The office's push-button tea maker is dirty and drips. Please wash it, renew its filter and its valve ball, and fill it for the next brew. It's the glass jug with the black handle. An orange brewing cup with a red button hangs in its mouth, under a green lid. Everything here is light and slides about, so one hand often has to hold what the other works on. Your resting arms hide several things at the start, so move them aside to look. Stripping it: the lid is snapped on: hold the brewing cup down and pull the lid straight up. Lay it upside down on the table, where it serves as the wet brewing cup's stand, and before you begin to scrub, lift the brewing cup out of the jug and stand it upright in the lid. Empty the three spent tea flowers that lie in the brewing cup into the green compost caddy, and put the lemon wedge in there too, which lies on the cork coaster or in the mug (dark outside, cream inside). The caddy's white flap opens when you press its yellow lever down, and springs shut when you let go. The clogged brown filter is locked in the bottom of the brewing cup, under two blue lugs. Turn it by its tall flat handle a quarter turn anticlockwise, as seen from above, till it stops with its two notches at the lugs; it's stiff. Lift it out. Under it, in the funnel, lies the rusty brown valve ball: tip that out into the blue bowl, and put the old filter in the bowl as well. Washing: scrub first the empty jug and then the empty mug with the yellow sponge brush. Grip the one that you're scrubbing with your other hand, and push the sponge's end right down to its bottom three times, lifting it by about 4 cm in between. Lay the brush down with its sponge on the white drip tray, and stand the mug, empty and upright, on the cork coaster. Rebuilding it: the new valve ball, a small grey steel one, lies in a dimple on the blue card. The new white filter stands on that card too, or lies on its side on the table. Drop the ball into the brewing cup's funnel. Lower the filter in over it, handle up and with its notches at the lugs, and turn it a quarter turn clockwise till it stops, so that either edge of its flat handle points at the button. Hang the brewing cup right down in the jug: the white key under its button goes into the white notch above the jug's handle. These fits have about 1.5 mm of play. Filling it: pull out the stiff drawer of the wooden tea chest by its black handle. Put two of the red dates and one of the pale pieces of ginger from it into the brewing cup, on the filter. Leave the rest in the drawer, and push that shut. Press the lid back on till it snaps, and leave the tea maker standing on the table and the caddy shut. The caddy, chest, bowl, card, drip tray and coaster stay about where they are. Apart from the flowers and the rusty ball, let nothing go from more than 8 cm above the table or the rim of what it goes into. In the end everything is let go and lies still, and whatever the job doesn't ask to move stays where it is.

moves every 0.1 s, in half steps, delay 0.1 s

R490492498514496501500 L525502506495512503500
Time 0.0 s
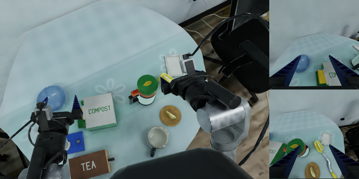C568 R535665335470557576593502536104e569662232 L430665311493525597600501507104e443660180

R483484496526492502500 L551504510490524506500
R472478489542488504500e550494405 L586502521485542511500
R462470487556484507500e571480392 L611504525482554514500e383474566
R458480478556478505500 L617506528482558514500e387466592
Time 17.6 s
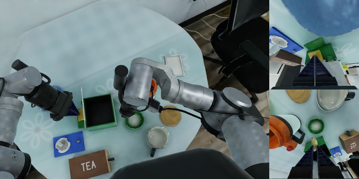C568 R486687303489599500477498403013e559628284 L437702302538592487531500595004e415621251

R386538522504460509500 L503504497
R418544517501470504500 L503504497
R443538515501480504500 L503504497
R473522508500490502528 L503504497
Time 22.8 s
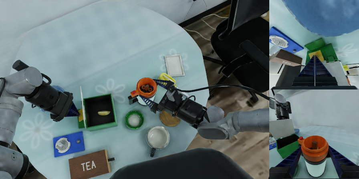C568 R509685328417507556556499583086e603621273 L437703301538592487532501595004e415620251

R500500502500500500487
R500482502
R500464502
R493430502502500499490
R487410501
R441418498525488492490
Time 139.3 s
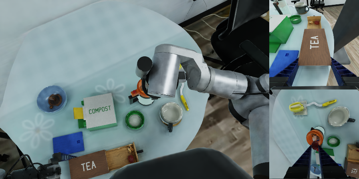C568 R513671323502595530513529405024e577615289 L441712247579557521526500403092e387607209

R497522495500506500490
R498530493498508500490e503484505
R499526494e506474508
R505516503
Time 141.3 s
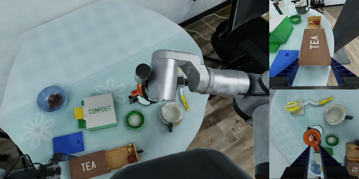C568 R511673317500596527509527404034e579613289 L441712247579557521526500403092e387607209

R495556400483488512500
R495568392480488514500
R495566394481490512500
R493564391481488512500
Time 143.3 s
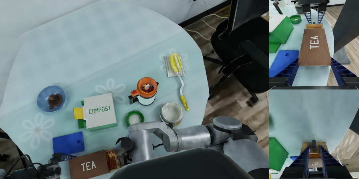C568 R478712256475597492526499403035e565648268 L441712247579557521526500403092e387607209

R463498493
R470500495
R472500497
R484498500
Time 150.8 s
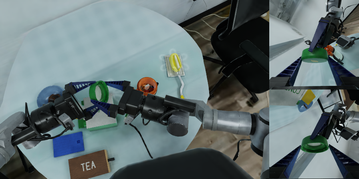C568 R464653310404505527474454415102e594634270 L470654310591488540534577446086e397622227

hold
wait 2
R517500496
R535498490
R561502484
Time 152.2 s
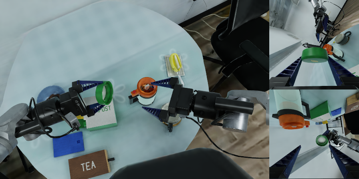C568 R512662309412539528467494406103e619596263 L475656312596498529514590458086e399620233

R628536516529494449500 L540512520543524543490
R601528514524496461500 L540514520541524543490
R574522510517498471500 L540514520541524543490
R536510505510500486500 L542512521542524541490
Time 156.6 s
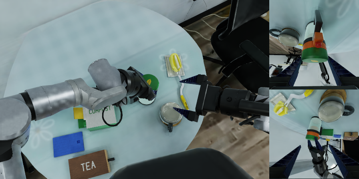C568 R538669313429561536474525407103e623581254 L514680329544584532441500581086e435593267

L500500500
hold
hold
hold
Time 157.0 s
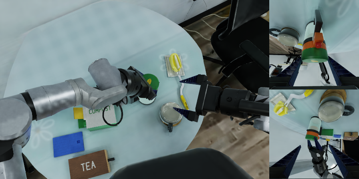C568 R538669313429561536474525407103e623581254 L514680330544584532442500581086e435593267

hold
L499502498500500500518
L499502498500500500518
L500502498500500500513
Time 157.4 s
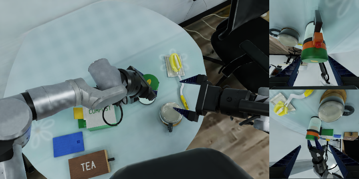C568 R538669313429561536474525407103e623581254 L514681330544584532441500581096e435593267

hold
hold
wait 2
L490474489
L476450480
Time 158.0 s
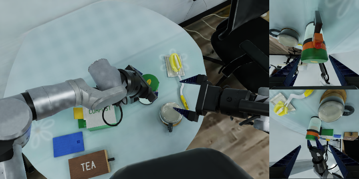C568 R538669313429561536474525407103e623581254 L514680329544584532441500581103e434592266

L462408477
L460380468
L473390477
L484420482
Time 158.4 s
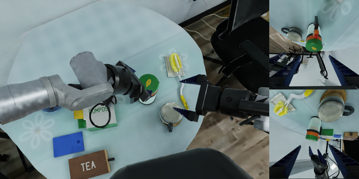C568 R538669313429561536474525407103e623581254 L506662324544584532441500581103e425581261

L492462490
L500484500
hold
hold
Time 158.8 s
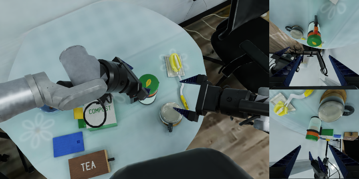C568 R538669313429561536474525407103e623581254 L504655322544584532441500581103e421576258

hold
hold
hold
hold
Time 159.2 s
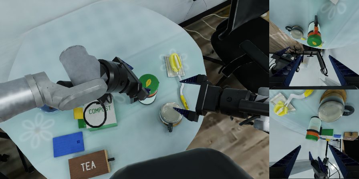C568 R538669313429561536474525407103e623581254 L504655322544584532441500581103e422576258

hold
hold
hold
hold
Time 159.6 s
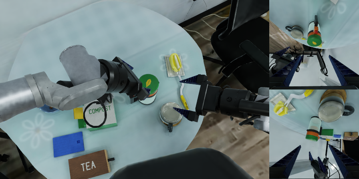C568 R538669313429561536474525407103e623581254 L504655322544584532441500581103e422576258

hold
hold
hold
hold
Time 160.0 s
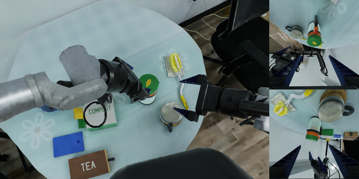C568 R538669313429561536474525407103e623581254 L504655322544584532441500581103e422576258

done
